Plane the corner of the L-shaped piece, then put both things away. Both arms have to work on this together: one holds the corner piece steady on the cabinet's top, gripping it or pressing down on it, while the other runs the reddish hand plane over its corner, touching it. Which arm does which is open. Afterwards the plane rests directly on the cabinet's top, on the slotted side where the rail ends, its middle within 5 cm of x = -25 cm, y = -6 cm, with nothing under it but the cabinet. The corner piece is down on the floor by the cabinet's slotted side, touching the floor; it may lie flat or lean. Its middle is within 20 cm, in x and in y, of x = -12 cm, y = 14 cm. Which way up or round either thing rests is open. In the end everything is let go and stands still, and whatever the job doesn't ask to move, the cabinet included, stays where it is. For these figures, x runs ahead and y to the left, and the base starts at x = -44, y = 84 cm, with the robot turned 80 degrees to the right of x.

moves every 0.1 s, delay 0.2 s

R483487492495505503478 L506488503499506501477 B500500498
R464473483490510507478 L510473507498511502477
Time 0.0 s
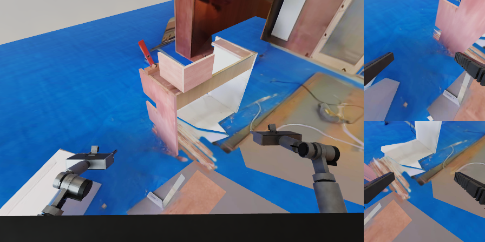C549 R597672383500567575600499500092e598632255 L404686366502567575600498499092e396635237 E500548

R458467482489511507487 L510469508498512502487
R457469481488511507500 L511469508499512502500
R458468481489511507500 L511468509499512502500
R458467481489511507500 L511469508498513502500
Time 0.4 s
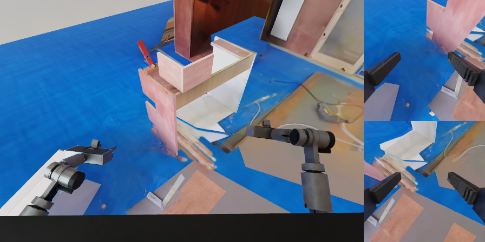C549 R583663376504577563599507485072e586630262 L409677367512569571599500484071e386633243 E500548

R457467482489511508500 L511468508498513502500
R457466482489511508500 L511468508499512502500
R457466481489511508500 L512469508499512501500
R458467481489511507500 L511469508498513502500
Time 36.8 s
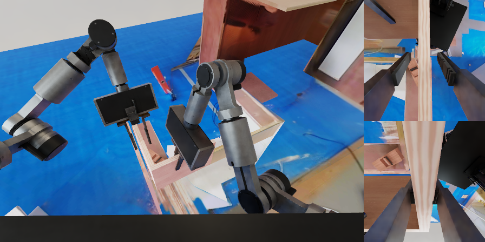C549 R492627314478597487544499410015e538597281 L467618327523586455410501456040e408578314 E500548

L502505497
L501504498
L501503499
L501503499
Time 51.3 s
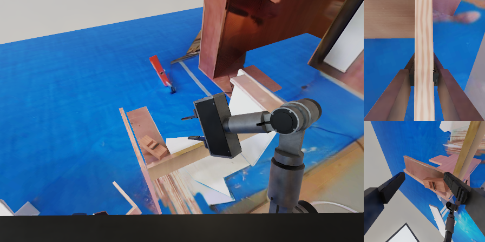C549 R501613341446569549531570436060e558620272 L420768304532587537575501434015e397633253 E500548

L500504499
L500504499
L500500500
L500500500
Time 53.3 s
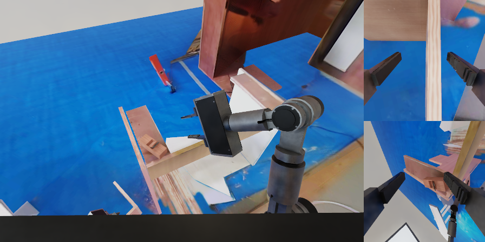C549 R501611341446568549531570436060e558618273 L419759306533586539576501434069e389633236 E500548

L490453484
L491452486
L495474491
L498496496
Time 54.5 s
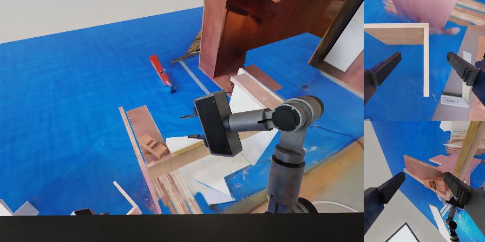C549 R501611341446568549531570436060e558618273 L415734299533586539575501434069e390629209 E500548

hold
hold
hold
hold
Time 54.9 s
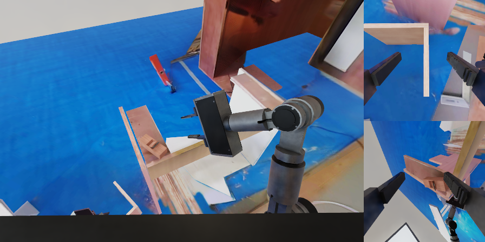C549 R501611341446568549531570436060e558618273 L415734299533586539575501434069e390629209 E500548

hold
hold
hold
hold
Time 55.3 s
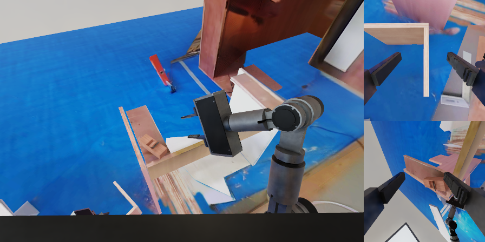C549 R501611341446568549531570436060e558618273 L415734299533586539575501434069e390629209 E500548

done
